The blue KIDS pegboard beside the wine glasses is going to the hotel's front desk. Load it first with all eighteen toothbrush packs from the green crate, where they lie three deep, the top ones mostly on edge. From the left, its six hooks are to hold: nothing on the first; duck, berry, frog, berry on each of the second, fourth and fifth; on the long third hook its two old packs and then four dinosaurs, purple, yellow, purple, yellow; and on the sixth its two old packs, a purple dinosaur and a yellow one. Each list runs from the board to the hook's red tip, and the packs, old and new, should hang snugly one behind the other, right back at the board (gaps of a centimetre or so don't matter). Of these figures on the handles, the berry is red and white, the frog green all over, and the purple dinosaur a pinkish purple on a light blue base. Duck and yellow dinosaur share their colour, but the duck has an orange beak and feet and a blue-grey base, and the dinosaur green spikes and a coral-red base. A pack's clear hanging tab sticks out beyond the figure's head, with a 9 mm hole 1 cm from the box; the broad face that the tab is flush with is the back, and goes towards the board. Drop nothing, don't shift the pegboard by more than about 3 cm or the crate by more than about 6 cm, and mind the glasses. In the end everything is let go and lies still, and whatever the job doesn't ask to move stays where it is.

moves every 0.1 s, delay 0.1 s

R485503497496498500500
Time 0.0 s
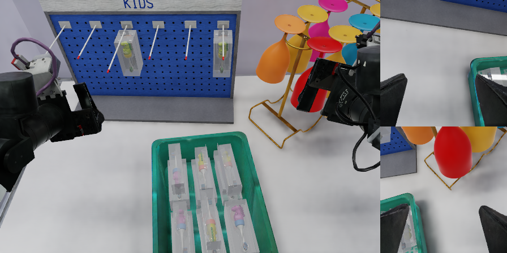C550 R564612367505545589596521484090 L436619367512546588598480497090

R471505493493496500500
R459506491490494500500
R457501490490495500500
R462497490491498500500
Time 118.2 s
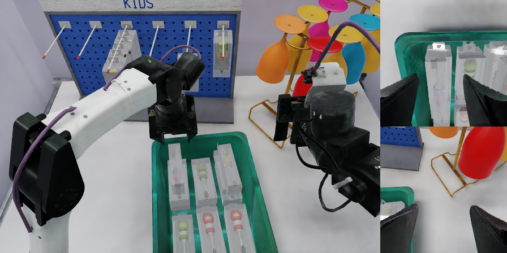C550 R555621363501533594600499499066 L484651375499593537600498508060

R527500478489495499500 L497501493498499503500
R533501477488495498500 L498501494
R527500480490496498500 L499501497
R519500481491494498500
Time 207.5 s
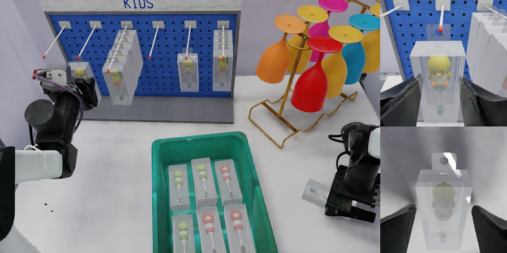C550 R585683344516598489448499415071 L425625409506477597600499493049

L500497501
L500498501
L500498501
L500498501
L500498500
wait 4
L500499504
L500500508
L500500513
L501502515
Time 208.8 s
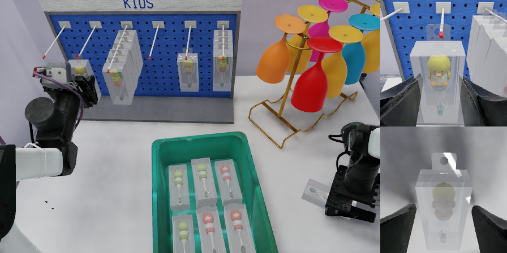C550 R585683344516598489448499415071 L425624411506476597600499493049

L501503514
L501502512
L501503510
L501502509
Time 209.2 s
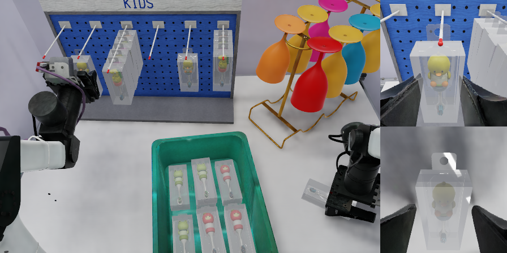C550 R585683344516598489448499415071 L425624415507476597600499493049

L501502509
L501502509
L500502506
L500502504
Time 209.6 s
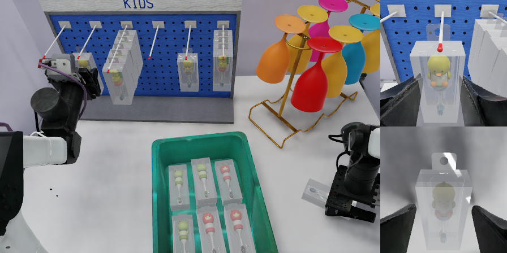C550 R585683344516598489448499415071 L425624418507476597600499493049

L500502501
hold
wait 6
R500500500499500500464 L500501500500500500519
R500500500499500500464 L500501500500500500519
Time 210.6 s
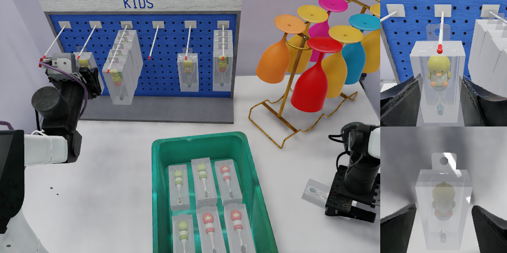C550 R585683344516598489448499415062 L425624418506477597600499493050

R500500500499500500473 L500501500500500500516
R500499500500500500487
R500499500500500500487
R500499500500500500487 L502500500
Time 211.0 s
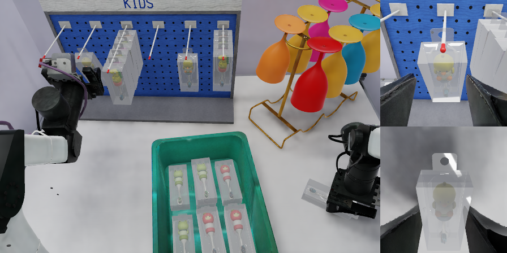C550 R585684344516598489448499415048 L425624418505477597600499495067

L502500500
L501500487
L501500474
R500489497498500500490 L500501462
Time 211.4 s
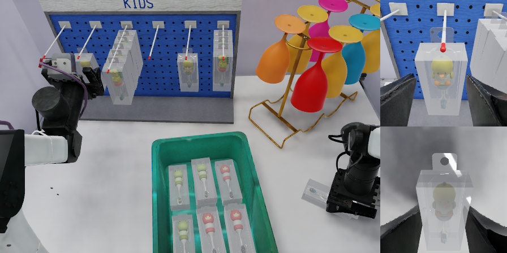C550 R585684344516598489448499415048 L425625417505478597600499495067

R500479495 L500498453
R499471498499497499490 L498489450501503500500
R500465505503495497490 L498486450498505500500
R497465511507490495490 L495489448491507500500
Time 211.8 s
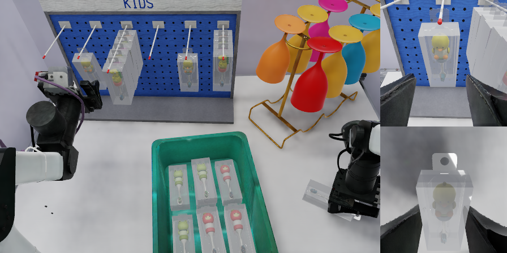C550 R585679343516598486449496414048 L425624404507478597600499493067

R494468513510487494490 L493496448483508500500
R495477510508488495490 L497510460481508499500
R495480511508487494490 L501525461476507499500
R497482513509486493490 L504536461472506500500
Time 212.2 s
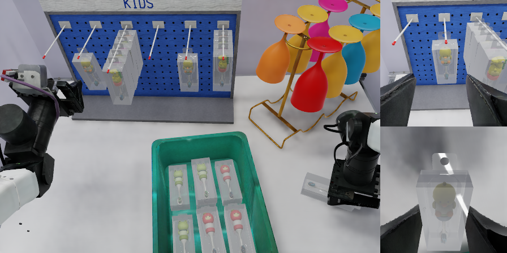C550 R582673345523597493459503409048 L422614390512485598599500488067

R496481515510484492490 L502537458471505500500
R495479517513484492490 L500525451475503501500
R496479520514484492490 L499518450477503502500
R495480521514484492490 L500515449478502503500
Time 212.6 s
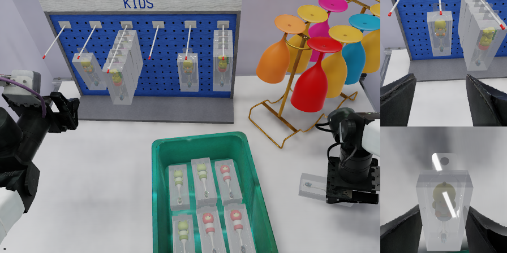C550 R580669346529596503474511404048 L421617377513503599599499487067

R498485518512488494490 L500515461482502502500
R497485518512488494490 L501516460483502502500
R496483518513488493490 L500517458482502501500
R494482519514486492490 L499513451481501501500
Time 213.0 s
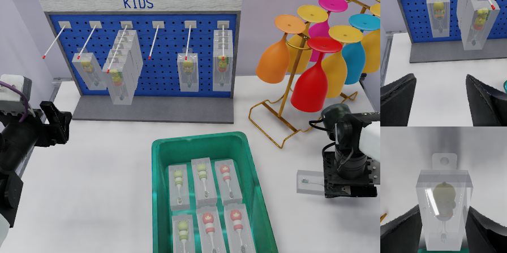C550 R578667349533594512486518403048 L420617366513516598599499487067

R495484517512488494490 L500507460486501501500
R494482519513487492490 L504508473490502500500
R491479521515484491490 L505516486491503500500
R485473526518480489490 L503517493493503499500
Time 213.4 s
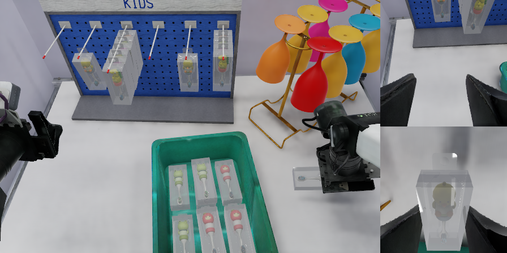C550 R575664351536591521498524403048 L420615358512521597599500488067

R483468529521479488490 L502512496495502500500
R482465531522480487490 L501508497497502500500
R480463532522481486490 L501506497
R477461533523481486490 L501505497
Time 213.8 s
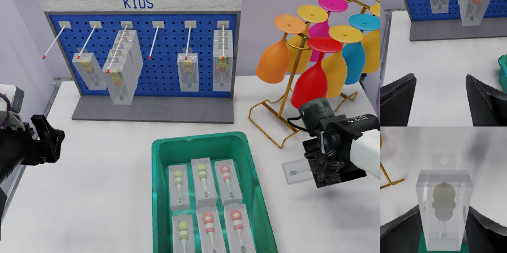C550 R568657357539581543525536410048 L420617357513525596599499486067

R475457535524482486490 L501503498
R483462531521488491490 L501502499
R481458532522489491490
R478454534523489491490
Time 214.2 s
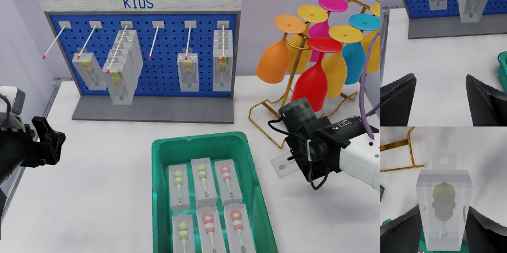C550 R562653361539573556541541418048 L420618357514525596599499486067

R478455532522490492490
R472452534523490492490
R471452534523491492490
R472456532521492492490
